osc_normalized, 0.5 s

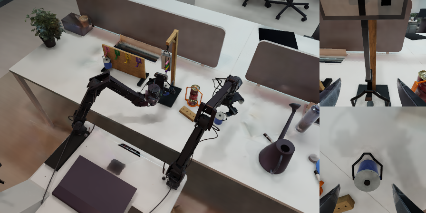R 471 -368 98, 3 -3 -100, -60 -80 1, 81. L 453 -5 181, 99 10 -8, 9 -100 -1, 84. Camera -399 -448 1189, 53 30 -80, 49 -87 0

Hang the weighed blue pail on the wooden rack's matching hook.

[0.000, 0.000, 0.000, 0.000, 0.000, 0.000, -0.88, -0.009, -0.005, -0.131, 0.000, 0.000, 0.000, -0.90]
